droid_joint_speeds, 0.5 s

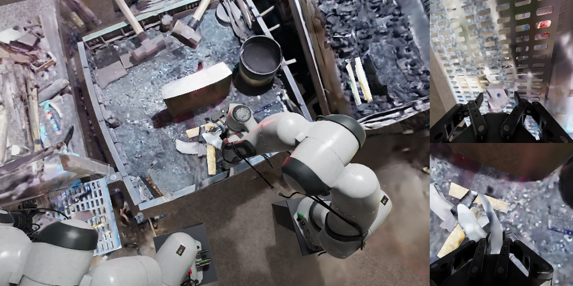R joints 29 35 1 -132 9 171 -6, 457 -50 69, 6 6 -100, 43 -90 -3, 32. L joints 42 20 20 -116 -2 123 -27, 246 779 254, -18 -13 -98, 98 -3 -18, 81. Camera 198 92 1304, 18 -5 -98, -25 -97 0

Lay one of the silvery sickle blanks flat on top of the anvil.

[0.12, -0.13, -0.12, 0.07, -0.07, -0.33, 0.09, 1.00, 0.00, 0.00, 0.00, 0.00, 0.00, 0.00, 0.00, 0.10]
